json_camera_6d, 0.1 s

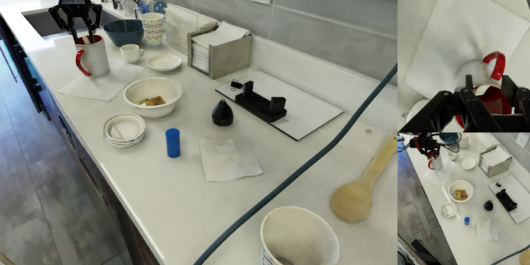R -334 -272 780, 0 79 61, -99 9 -12, 42. Camera 406, -1 -78 -63
{"arm": {"position": [-0.334, -0.272, 0.780], "rotation": [0.151, 0.600, -0.786, -0.989, 0.095, -0.117], "gripper": 0.042}}

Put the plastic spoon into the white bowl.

{"arm": {"position": [-0.334, -0.270, 0.781], "rotation": [0.154, 0.614, -0.774, -0.988, 0.098, -0.119], "gripper": 0.042}}
